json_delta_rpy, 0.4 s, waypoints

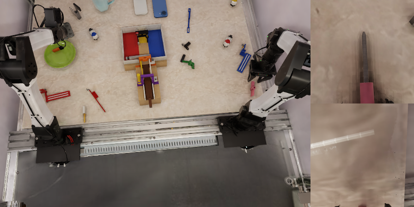R 190 -488 28, -26 7 -96, -22 -97 -1, 42. L 530 397 14, 62 17 -76, 26 -97 0, 44. Camera -143 -11 912, 28 -2 -96, -8 -100 0

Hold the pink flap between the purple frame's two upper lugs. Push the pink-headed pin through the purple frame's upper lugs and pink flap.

{"right": {"position": {"x": -7.0, "y": 3.2, "z": -5.3}, "rotation": {"roll": 0.4, "pitch": 1.1, "yaw": 1.0}}, "left": {"position": {"x": 2.1, "y": -2.0, "z": -0.2}, "rotation": {"roll": 0.0, "pitch": -0.7, "yaw": -1.4}, "grip": 0.47}}
